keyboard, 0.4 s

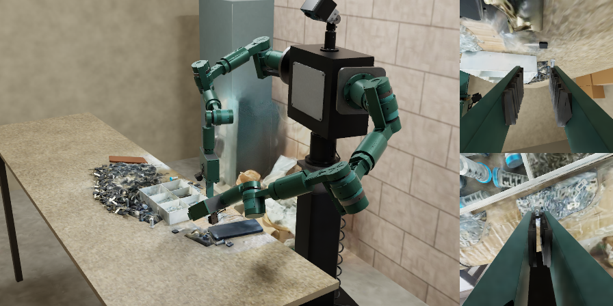R -75 819 1795, 0 100 0, -24 0 97, 5. L -112 768 1529, -59 58 57, -71 -2 -71, 25. Camera 862, 0 34 94, 100 0 0

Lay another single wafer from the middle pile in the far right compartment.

R> d2 r24 w1 x2
